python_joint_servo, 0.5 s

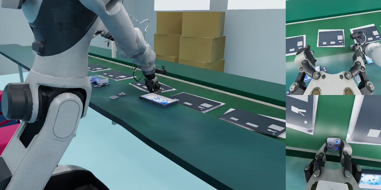R joints -39 -104 38 -35 -56 32 51, 500 51 -17, 35 5 -94, 17 -99 1, 41. L joints 89 -85 -94 -127 79 -8 -63, 460 246 239, 82 -12 -56, -15 -99 -1, 121. Camera -422 -1025 428, 58 75 -30, 79 -61 0
right.servo_j([-0.687, -1.814, 0.663, -0.604, -0.985, 0.553, 0.897])
right.gripper.move(0.041)
left.servo_j([1.552, -1.485, -1.637, -2.214, 1.370, -0.133, -1.101])
left.gripper.move(0.121)

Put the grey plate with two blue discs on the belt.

right.servo_j([-0.662, -1.870, 0.690, -0.462, -0.963, 0.508, 0.803])
right.gripper.move(0.035)
